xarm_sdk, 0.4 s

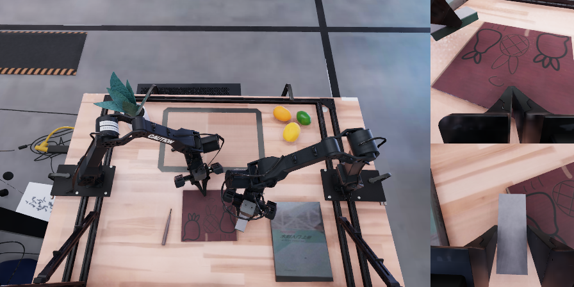R -131 -93 50, -51 19 -84, 36 93 -1, 33. L -46 51 29, -75 -28 -60, -35 94 0, 0. Camera -311 10 1001, 43 0 -90, 2 -100 1
right.set_servo_cartesian([-131.1, -92.5, 49.9, -179.4, -32.9, 158.6])
right.set_gripper_position(351)
left.set_servo_cartesian([-45.7, 50.7, 28.9, 180.0, -52.8, -159.5])
left.set_gripper_position(0)

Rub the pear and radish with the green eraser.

right.set_servo_cartesian([-144.7, -53.0, 50.7, -179.8, -33.1, 125.0])
right.set_gripper_position(0)
left.set_servo_cartesian([-45.9, 53.5, 12.5, 180.5, -52.8, -159.9])
